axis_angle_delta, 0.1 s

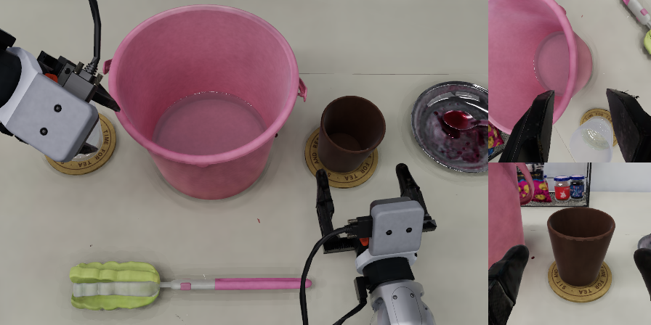R 343 -188 97, 98 16 -9, 16 -99 -1, 82. L 333 90 227, 10 -52 -85, -78 49 -40, 41. Camera 82 -59 693, 42 2 -91, 4 -100 0

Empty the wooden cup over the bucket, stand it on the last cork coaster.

right position: -0.4 -0.4 0.5; rotation: 0.34 0.63 -0.70 1.0; gripper: 8.3
left position: 0.0 -0.1 0.5; rotation: -0.26 -0.92 -0.28 1.2; gripper: 4.1
